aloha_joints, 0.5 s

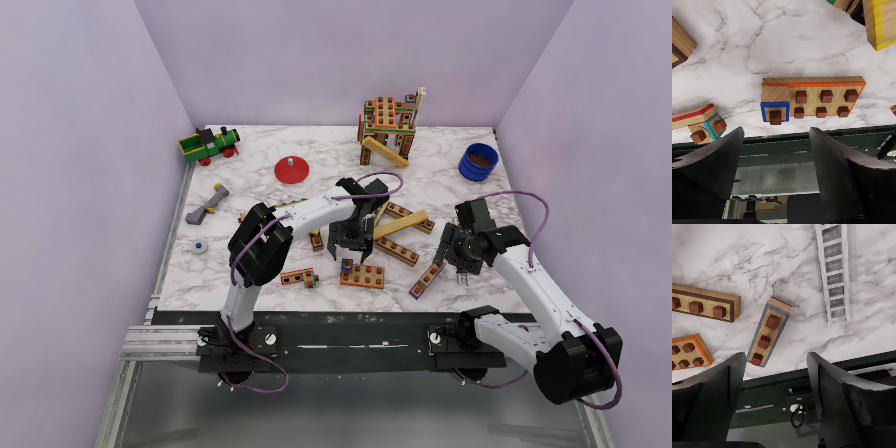R joints 13 56 42 -55 6 34, 182 -259 107, 36 -2 -93, -36 -93 -12, 66. L joints -51 116 94 -67 1 -43, 213 9 82, 0 -3 -100, -13 -99 3, 68. Camera -161 69 939, 48 -3 -87, -1 -100 2
[-0.890, 2.019, 1.637, -1.166, 0.010, -0.752, 0.79, 0.232, 0.977, 0.741, -0.961, 0.099, 0.601, 0.76]

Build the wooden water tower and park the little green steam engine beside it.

[-0.900, 2.031, 1.670, -1.200, -0.006, -0.761, 0.78, 0.217, 0.982, 0.754, -0.908, 0.086, 0.584, 0.76]
